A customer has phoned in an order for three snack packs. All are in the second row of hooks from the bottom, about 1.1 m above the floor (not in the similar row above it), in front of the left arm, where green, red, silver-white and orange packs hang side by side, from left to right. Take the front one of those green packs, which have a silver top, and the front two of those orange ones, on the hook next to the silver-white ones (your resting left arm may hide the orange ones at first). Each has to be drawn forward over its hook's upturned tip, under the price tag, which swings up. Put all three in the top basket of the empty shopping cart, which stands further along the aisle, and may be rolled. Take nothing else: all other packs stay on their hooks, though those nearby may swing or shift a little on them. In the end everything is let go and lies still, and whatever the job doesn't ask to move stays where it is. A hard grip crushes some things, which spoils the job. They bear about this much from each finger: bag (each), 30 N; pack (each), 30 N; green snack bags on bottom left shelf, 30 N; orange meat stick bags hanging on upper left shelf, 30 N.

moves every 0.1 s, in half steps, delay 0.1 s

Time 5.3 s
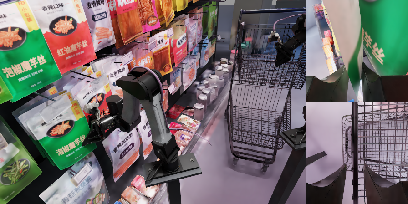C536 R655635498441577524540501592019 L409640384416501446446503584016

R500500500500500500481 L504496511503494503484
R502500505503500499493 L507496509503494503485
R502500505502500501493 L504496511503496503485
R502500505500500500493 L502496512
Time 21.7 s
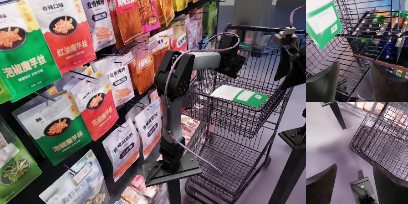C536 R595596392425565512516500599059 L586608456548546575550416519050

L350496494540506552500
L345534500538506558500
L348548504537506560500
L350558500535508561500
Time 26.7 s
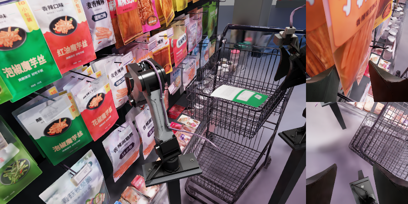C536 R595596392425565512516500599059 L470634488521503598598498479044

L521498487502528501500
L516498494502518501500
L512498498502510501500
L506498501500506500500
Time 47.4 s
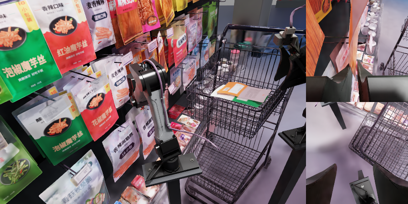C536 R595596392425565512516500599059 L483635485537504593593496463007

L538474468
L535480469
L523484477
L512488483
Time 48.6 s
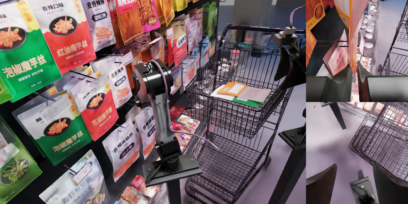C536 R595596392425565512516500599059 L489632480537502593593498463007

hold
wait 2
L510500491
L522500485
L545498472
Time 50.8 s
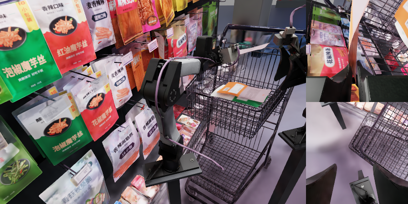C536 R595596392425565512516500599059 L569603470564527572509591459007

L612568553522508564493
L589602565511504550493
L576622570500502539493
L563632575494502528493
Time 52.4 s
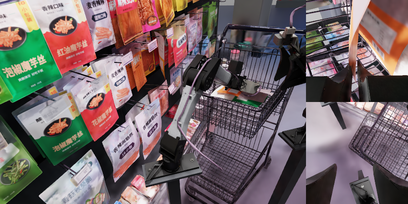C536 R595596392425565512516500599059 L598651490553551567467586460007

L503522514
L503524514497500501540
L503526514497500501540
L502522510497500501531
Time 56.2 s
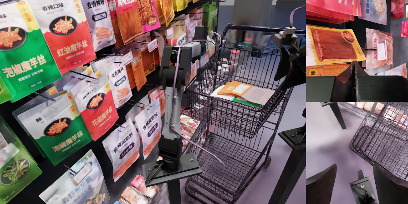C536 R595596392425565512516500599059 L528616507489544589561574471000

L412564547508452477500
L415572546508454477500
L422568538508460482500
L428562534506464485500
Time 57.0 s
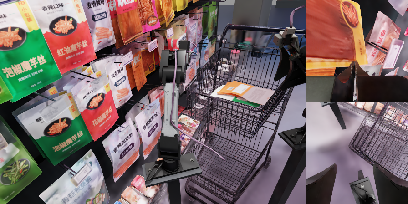C536 R595596392425565512516500599059 L506634519468544584576565494000

L466504513505494498500
L474506510
L479510508
L483506510
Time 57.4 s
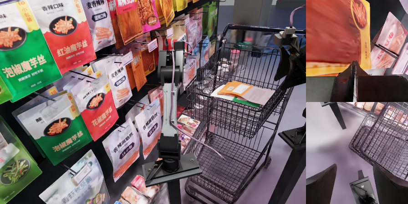C536 R595596392425565512516500599059 L501635520467543584577564497000

L482500512
L480498511
L480498511
L480500511
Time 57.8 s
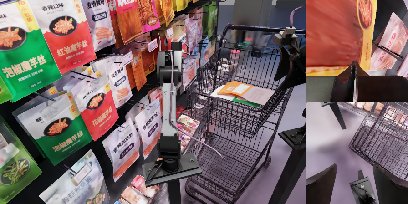C536 R595596392425565512516500599059 L498634522467543584577564498000

L480502511
L480502511
L480502511
L481502509
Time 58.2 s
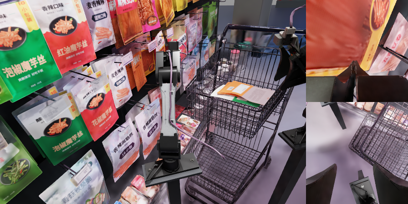C536 R595596392425565512516500599059 L494634524467543584577564498000

L483502508
L483502508
L491502507
L497502503
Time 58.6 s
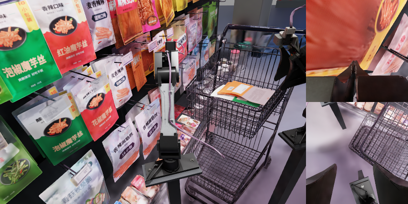C536 R595596392425565512516500599059 L491634525467543584577564498000

hold
hold
hold
hold
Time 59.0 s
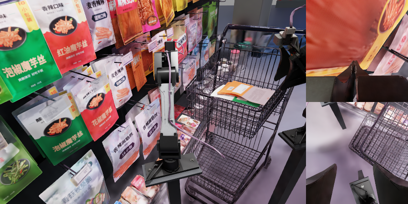C536 R595596392425565512516500599059 L491634525467543584577564498000

hold
L507498488
L515494476
L530482452
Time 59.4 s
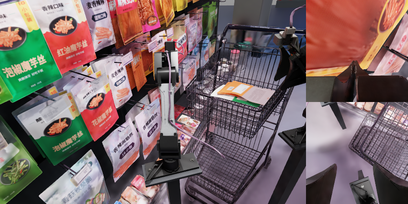C536 R595596392425565512516500599059 L491636524467544583577564496000

L542468429
L555420408506500501540
L561380396512498498540
L552366392514496497540
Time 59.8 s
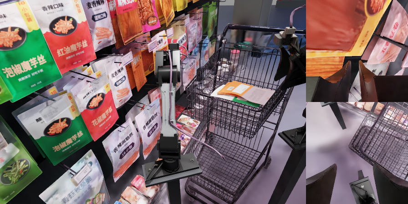C536 R595596392425565512516500599059 L498633514469547582575565491038

L543376392512494497517
L529414414510492498510
L518446434505492498500
L507476455503492497500
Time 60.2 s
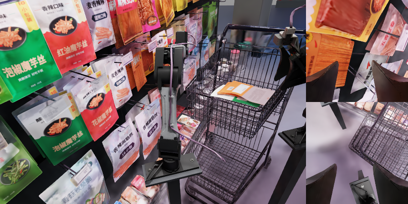C536 R595596392425565512516500599059 L505616502469543585576565494055

L501490468503492499500
L500490474503494497500
L501486477505494498500
L501486477505496498500
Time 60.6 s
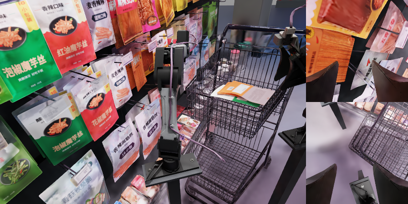C536 R595596392425565512516500599059 L505616501468544584576565495055

L501486477
L503484484
L502484490
L500492496
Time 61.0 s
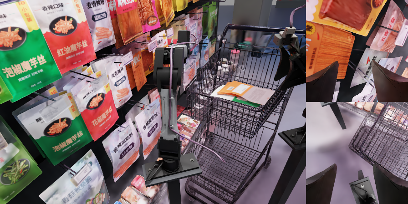C536 R595596392425565512516500599059 L505615498467543584576565497055

hold
hold
hold
hold
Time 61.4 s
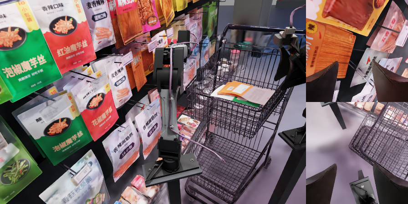C536 R595596392425565512516500599059 L505614498467542584576565498055

hold
hold
hold
hold
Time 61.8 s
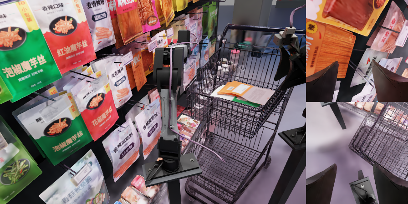C536 R595596392425565512516500599059 L505614498467542584576565498055

hold
hold
hold
hold
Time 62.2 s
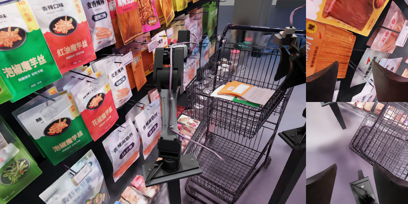C536 R595596392425565512516500599059 L505614498467542584576565498055

hold
hold
hold
hold
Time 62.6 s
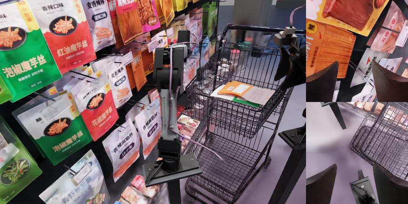C536 R595596392425565512516500599059 L505614498467542584576565498055

done
